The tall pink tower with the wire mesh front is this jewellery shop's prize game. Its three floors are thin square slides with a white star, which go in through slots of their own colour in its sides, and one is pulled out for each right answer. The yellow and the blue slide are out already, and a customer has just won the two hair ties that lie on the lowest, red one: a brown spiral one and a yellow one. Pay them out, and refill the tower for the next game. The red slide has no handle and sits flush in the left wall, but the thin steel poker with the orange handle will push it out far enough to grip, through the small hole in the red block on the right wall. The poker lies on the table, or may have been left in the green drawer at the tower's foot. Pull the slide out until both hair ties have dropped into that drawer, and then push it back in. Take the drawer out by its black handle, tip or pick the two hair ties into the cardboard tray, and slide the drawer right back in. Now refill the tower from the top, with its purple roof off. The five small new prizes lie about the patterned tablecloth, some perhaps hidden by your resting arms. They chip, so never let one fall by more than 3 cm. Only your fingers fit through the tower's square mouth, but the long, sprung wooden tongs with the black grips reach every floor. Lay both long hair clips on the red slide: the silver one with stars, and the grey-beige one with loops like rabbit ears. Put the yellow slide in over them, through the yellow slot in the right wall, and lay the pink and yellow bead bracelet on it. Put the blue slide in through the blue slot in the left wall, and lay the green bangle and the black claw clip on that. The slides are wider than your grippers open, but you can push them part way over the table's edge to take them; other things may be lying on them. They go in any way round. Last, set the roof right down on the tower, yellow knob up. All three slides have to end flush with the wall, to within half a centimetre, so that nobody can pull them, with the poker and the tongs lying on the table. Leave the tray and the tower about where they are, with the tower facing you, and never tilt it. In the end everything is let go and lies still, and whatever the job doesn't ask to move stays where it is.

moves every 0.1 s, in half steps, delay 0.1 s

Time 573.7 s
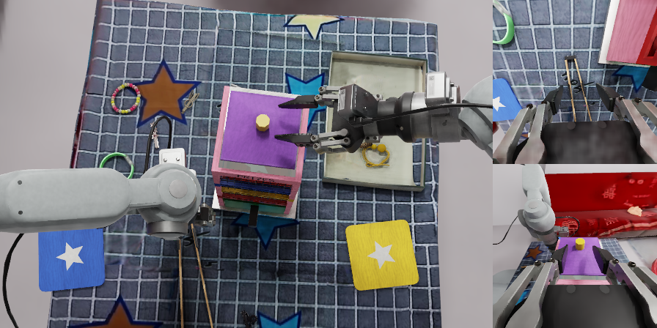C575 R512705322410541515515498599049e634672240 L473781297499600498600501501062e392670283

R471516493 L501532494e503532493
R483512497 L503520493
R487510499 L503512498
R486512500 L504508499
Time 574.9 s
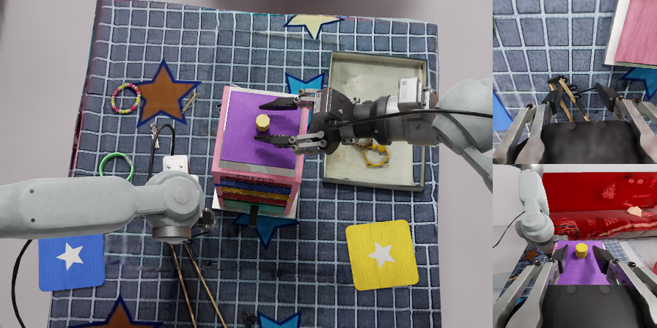C575 R505708322410541515515498599049e632675244 L473790297499600498600501501062e393677282

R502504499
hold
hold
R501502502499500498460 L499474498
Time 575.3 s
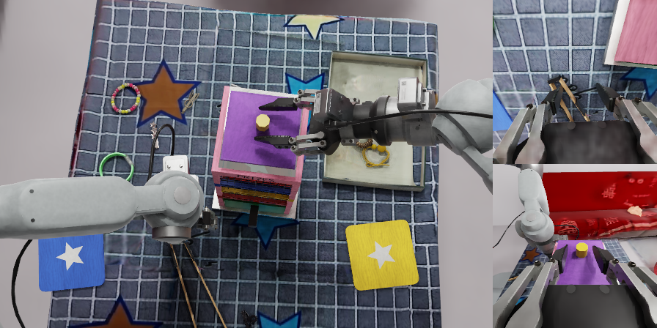C575 R505708322410541515515498599049e632675244 L473790297499600498600501501062e393677282

R501502502499500498460 L496446498
R500500500500500500461 L495446486497486499500
R502500499500500500479 L494460470493474497500
R501500497500500500481 L496480476496482498500
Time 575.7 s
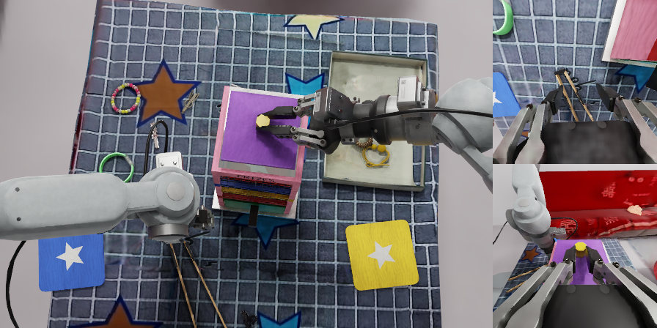C575 R505709323410542515516498599020e632675244 L471781293500600495599501511062e390674280

R501500497500500500481 L494488477496484498500e484510480
R501500497498500501481 L494488470494480499500e482512478
L494490470494480499500
L500494483496490498500
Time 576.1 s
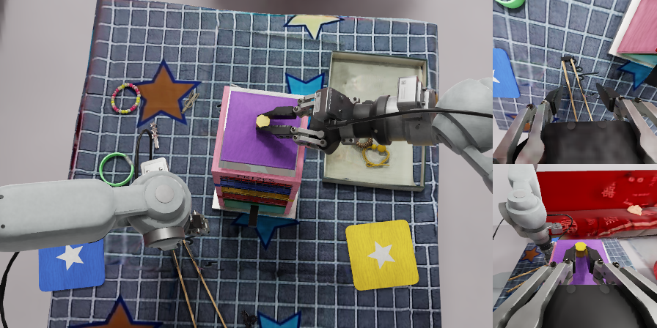C575 R505709323410541515516498599020e632675244 L470778288501600492597500524062e386675276

L497496485497490499500
L495494486497488499500
L496494483494490499500
L497494485496490501500
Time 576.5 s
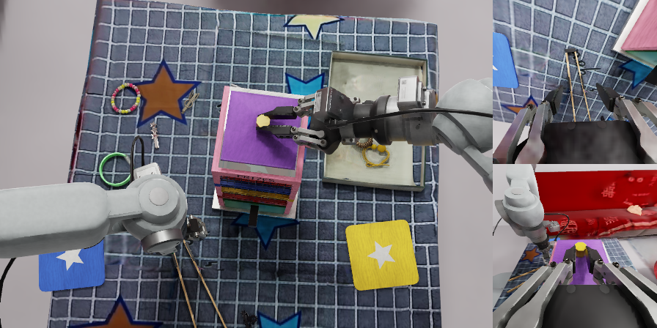C575 R505709323410541515516498599020e632675244 L469777285503599490595501530062e384675274

L498494487497490499500e491512484
L497494485497490499500e489514481
L498498490497492499500
L501498494
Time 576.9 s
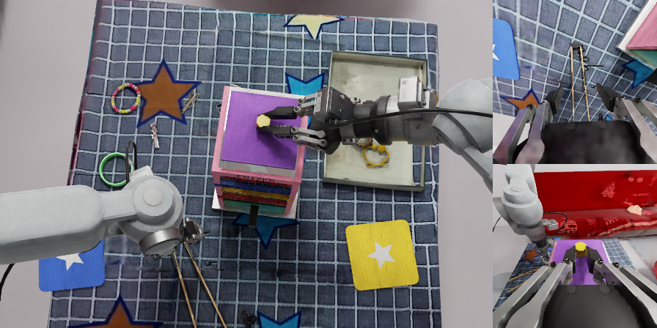C575 R506709323410541515516499599020e632675244 L469776283503599488593501536062e383676272

hold
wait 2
R499486498 L501522497
R499472498 L502542496
R506454481502492499490 L502550492
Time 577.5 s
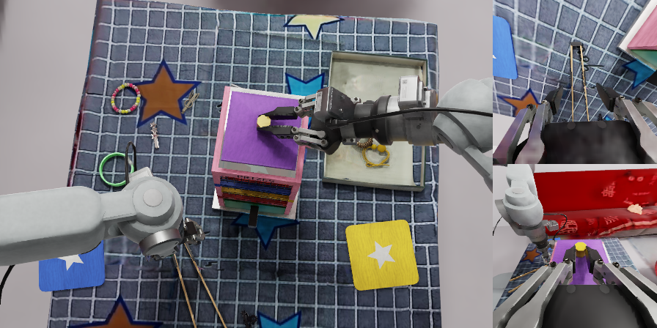C575 R506708322410542514516500599020e632674243 L469780283504599488593501537062e383678271

R512440465503486498490 L502548492
R514452478505492497490 L501536494e505528489
R519472467505490497490 L499522496e502524489
R524490447504482495490 L503512498
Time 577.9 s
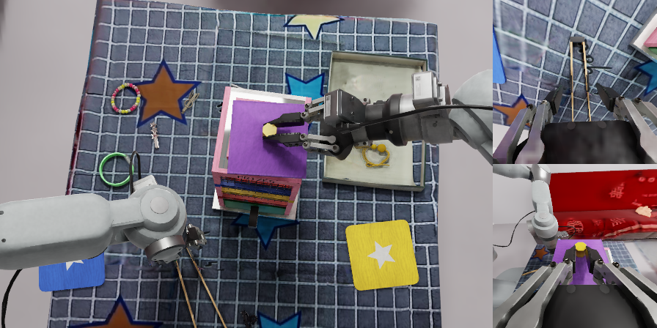C575 R508699313410543505506500600020e634670241 L469787282503599488593501537062e385682271

R529494443505480494490 L502510499
R517494469505490497490 L503508501
R516500467503490498490 L502510499
R522504448502482496490 L502512499
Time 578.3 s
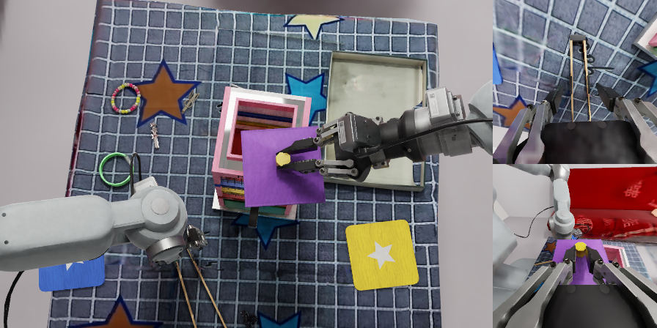C575 R513699302411545495493499600020e636668237 L469788282503599488593501537062e385684270

R528508442501480494490 L502512496
R516504467503490498490 L502508499
R513514469504490499490 L502504499
R517528454502484499490 Le499510491
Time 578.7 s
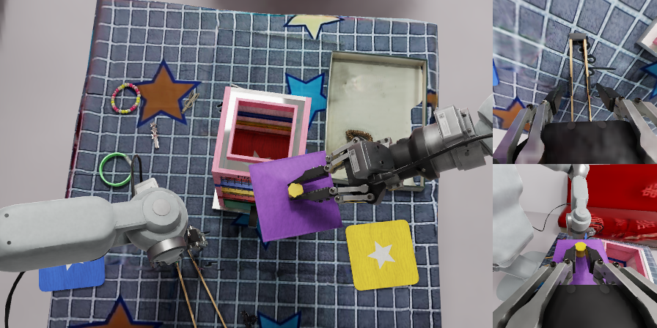C575 R517701291413547484481498598020e637666234 L469789282503599488593501537062e385684270

R520536445500482500490 Le499510491
R513524469500490500490
R507534475499492503490
R507550471501488504490
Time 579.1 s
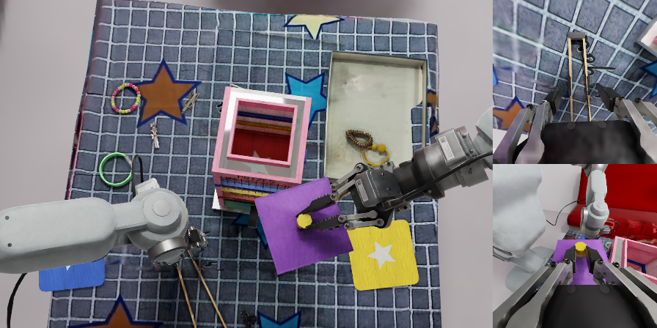C575 R520706282415546475471498596020e637666232 L469789282504599488593501537062e385685269

R509564467498488504490
R503540483499494503490
R502546489499496503490
R500560490501492504490
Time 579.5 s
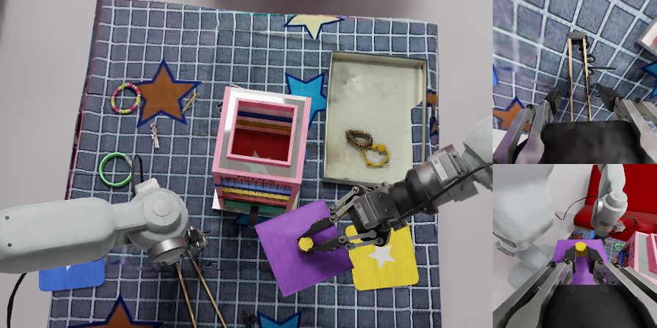C575 R521716276416544468464498593020e637668231 L469790282504599488593501537062e385686269

R501572484498492504490
R501546494
R500550500498498501490
R498564501501496502490
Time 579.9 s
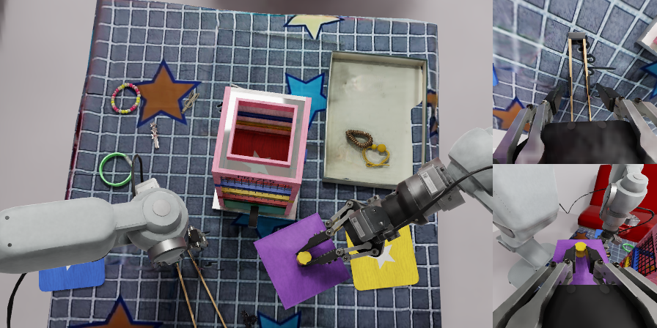C575 R522727272417541463459498591020e636672234 L469790282504599488593501537062e385686269

R498576497498494501490
R499548503
R497548507500498500490
R498564508
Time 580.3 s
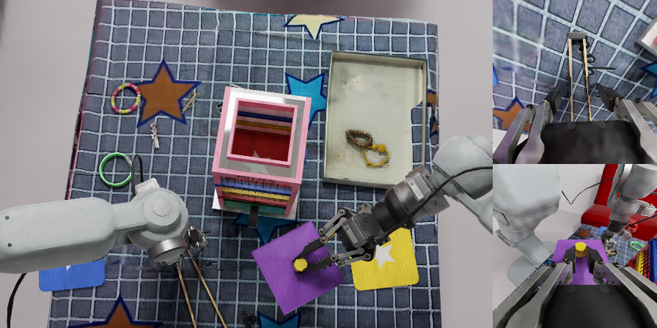C575 R522739271418540459454498589020e633678238 L469790282503599488593501537062e385686269

R496576505500498500490
R498550508
R495550511502498499490
R496566512
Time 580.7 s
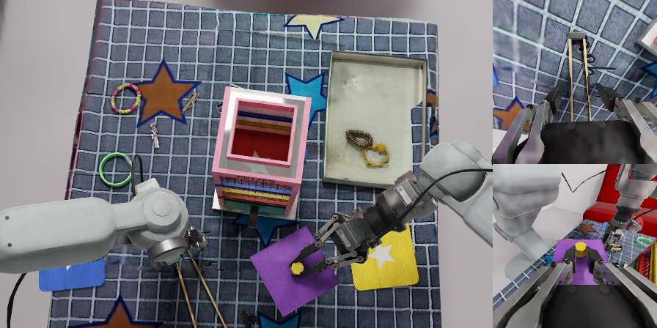C575 R521750270419540457452498588020e630683241 L469790282503599488593501537062e385686269

R494576509499498498490e475526534
R498550511e485510527
R497550514502500499490
R497560517504500499490
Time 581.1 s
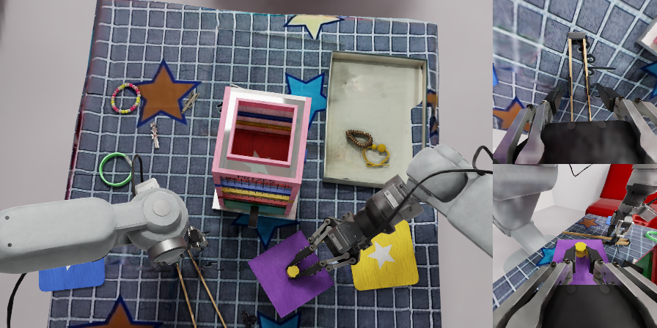C575 R521763271420540455450498586020e626688246 L469790282503599488593501537062e385686269

R497566509501498497490
R500546510
R498536511
R500536510
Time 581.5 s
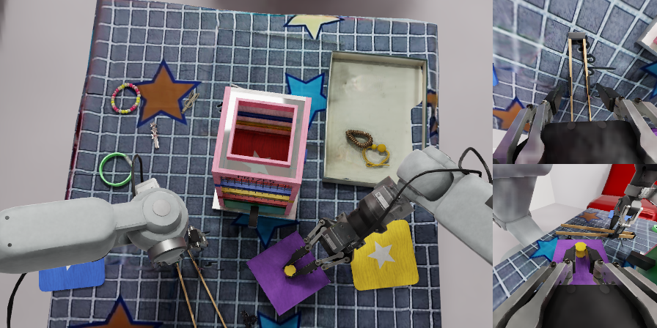C575 R520773271422541453448499586020e622693249 L469790282503599488593501537062e385686269

R498532508
R500528510
R498522508
R498520508
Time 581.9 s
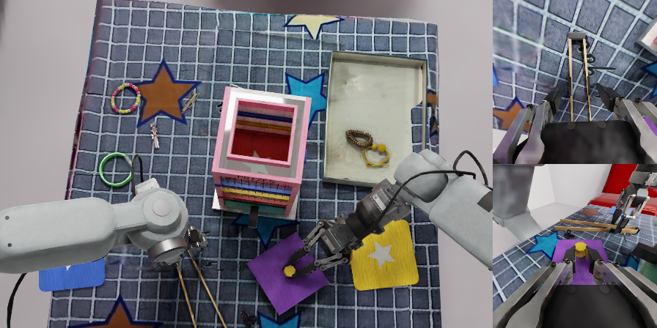C575 R520777271422541453448499586020e620695250 L469790282503599488593501537062e385686269

R498518508e492500513
R497518509e493500515
R498516511
R497510514
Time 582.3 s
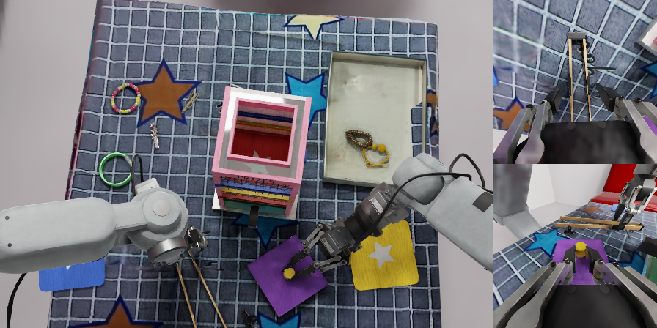C575 R520781270422540453448499586020e619696251 L469790282503599488593501537062e385686269

R498506511
R497502509
R497502509
R497502509
R497502509
R498502508
R498502508
R499502506
R497502507
R499502506
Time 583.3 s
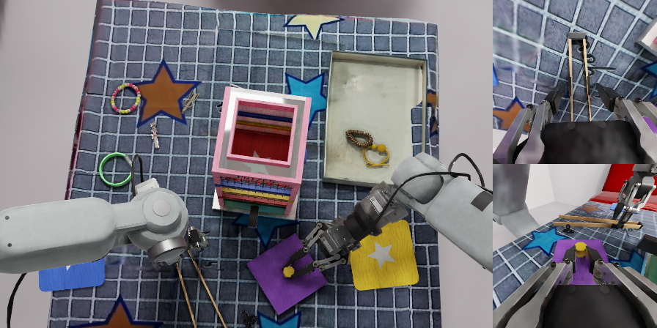C575 R520782271421541454449499586020e619696252 L469790282503599488593501537062e385686269

R499500506
R499500506
hold
hold
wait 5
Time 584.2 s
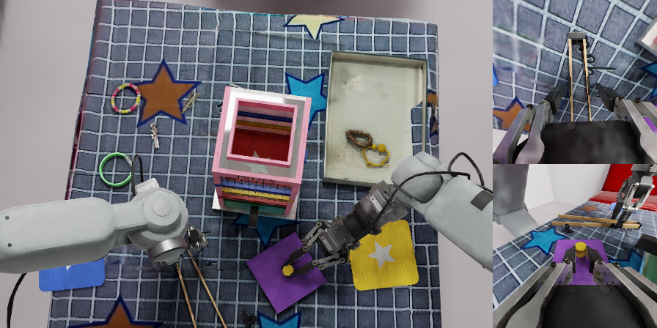C575 R520782272421541454449499586020e619696252 L469790282503599488593501537062e385686269

hold
R500500500500500500540 L500500500500498500460
R500500500500500500540 L500500500500498500460
R500500500500500500540 L500500500500500500460
R500500500500500500527 L500500500500500500468
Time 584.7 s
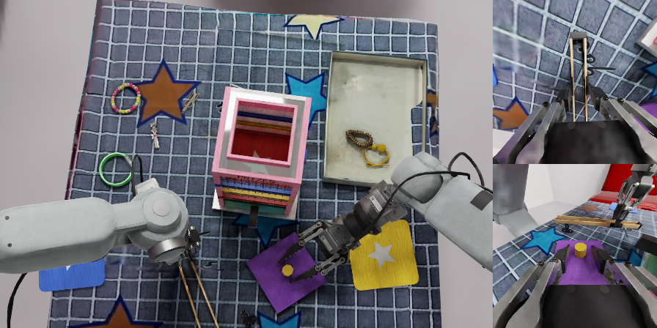C575 R520782272421541454449499586056e619696252 L469790282504599488593501537023e385686269

R500500500500500500513 L500500500500500500477
R500500500500500500506 L500500500500500500477
L500500500500500500477
hold
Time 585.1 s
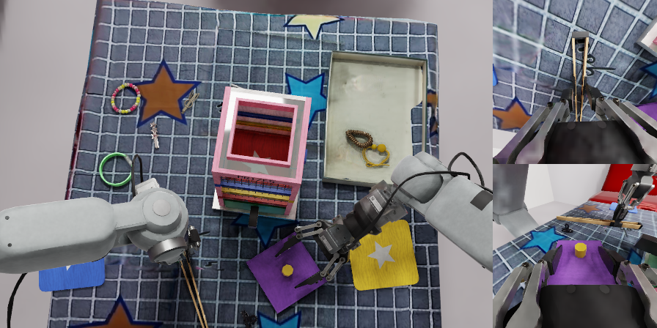C575 R520782272421541454449499586069e619695252 L469790282504599488593501537023e385686269

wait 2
R518478509
R535454519501498497500
R531462517
R538486513499498484500
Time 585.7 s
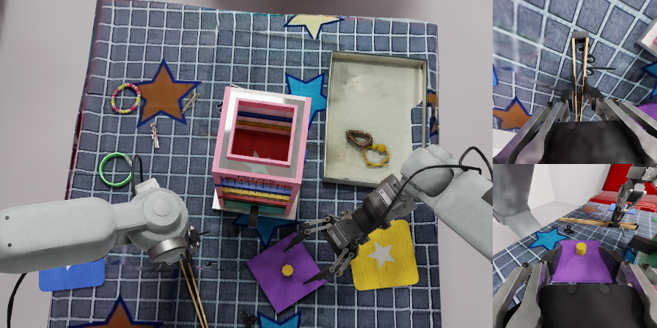C575 R524777274422542454449499586069e621693252 L469790282504599488593501537023e385686269

R558506506493496469500
R558508513500502466500
R545510508508506465500
R535506498510508466500e532446483
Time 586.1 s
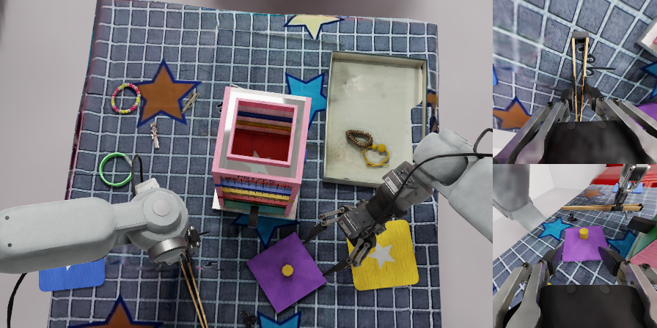C575 R536779277434560455452512587069e625685251 L469790282504599488593501537023e385686269

R525502497513510469500e530448479
R523502494514510471500
R520500494514510471500
R517498493515510473500
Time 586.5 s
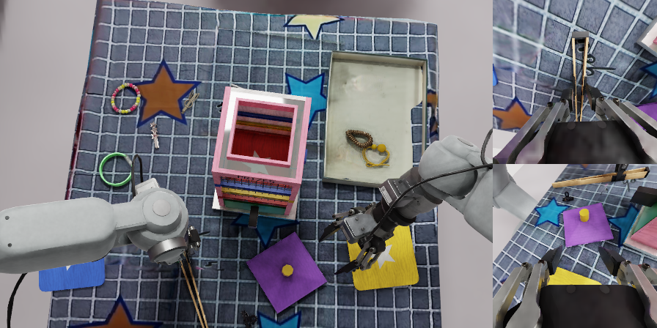C575 R541781279445577466462513592069e630677247 L469790282504599488593501537023e385686269

R514498495517510471500
R514500493517512471500
R510498493516510474500
R505496489507506485500
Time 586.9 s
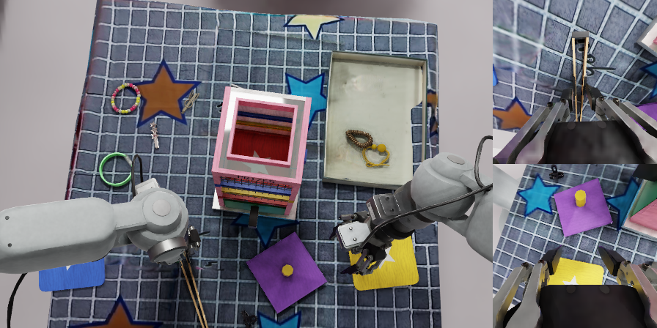C575 R546782280462591481474509596069e633673242 L469790282504599488593501537023e385686269

R503496491508506487500
R513502498512510479500
R507500493510506483500
R505498494510506483500
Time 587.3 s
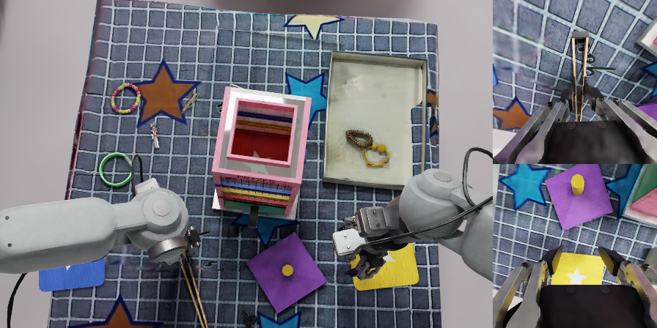C575 R548782280474596492481503598069e634671240 L469790282504599488593501537023e385686269

R512500496512510479500
R504498492511506485500
R495500489504500495500
R495502489
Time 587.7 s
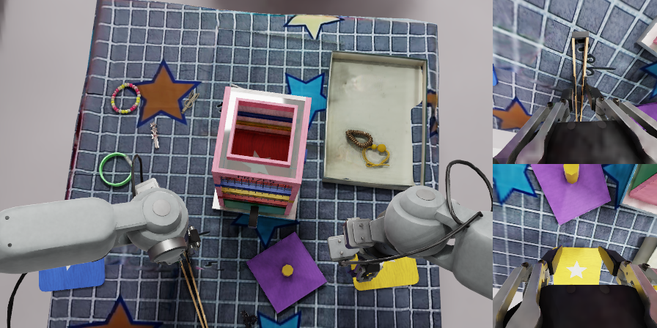C575 R550782281485599500486498599069e634671240 L469790282504599488593501537023e385686269

R499502491
R500502493
R500502493
R500502493
R500502493
R500502493
R500502493
R499500496
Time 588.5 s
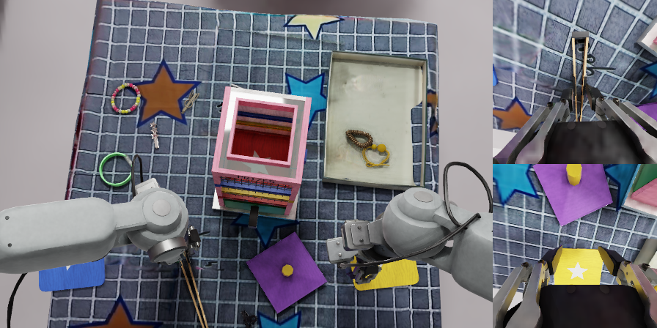C575 R550783280485599500486498599069e634672241 L469790282504599488593501537023e385685269

hold
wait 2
R502512499500502500500 L499470503
R503524498 L499440506503500501490
R504524499 L502442513506500498490
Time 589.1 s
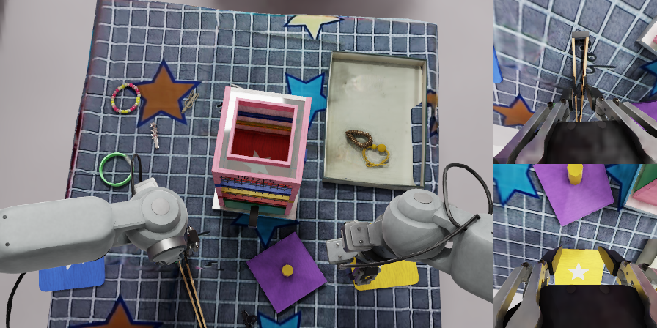C575 R550785279485599500486498599069e634672241 L469784282503599488593502537023e384684269

R503524501499502498500 L499450527514504500490
R504526502 L492448542522506504490
R506526501500504500500 L495444545522506504490
R506524501 L493446546524508503490
